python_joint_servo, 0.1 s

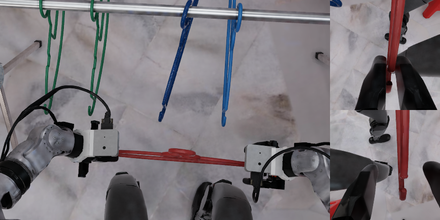R joints -7 -59 36 -3 8 2 57, 182 -143 729, 3 61 -80, 100 -5 0, 49. L joints -28 68 -65 5 -24 -4 -48, 198 138 720, -1 -61 -79, -100 -2 3, 8. Camera 92 26 1706, 20 1 -98, 5 -100 0
right.servo_j([-0.124, -1.031, 0.635, -0.050, 0.137, 0.032, 1.000])
right.gripper.move(0.049)
left.servo_j([-0.484, 1.191, -1.126, 0.082, -0.424, -0.064, -0.841])
left.gripper.move(0.008)

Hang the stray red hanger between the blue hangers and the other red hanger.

right.servo_j([-0.126, -1.014, 0.647, -0.043, 0.123, 0.035, 0.991])
right.gripper.move(0.008)
left.servo_j([-0.484, 1.200, -1.118, 0.079, -0.432, -0.059, -0.833])
left.gripper.move(0.000)
